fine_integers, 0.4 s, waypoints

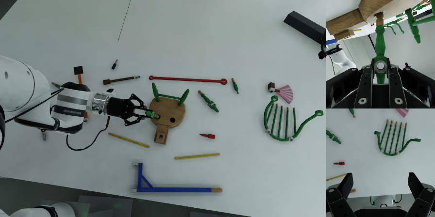R 539 -419 391, -3 -1 -100, -8 -100 2, 87. L 429 98 114, -5 -100 -6, 93 -6 36, 23. Camera 140 8 756, 45 5 -89, 14 -99 1
53878,-41851,39053,31232,-1286,-433,8717,42907,9838,11383,14408,9424,-9456,2296

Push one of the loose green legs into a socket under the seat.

53878,-41853,39055,31232,-1285,-432,8722,43328,9545,10144,14407,9429,-9457,0
